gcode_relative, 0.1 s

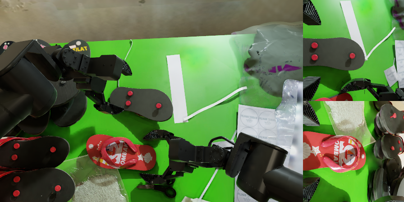R 242 40 21, 14 82 -56, 98 -18 0, 96. L 417 70 103, -8 -55 -83, -96 28 -10, 96. Camera 145 21 848, 31 -3 -95, -9 -100 0

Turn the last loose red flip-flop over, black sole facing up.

T1 G91 G1 X0.5 Y0.4 Z-1.2 A0.0 B0.0 C0.0 S94.8
T2 G91 G1 X0.1 Y0.3 Z2.9 A0.0 B0.0 C0.0 S95.4
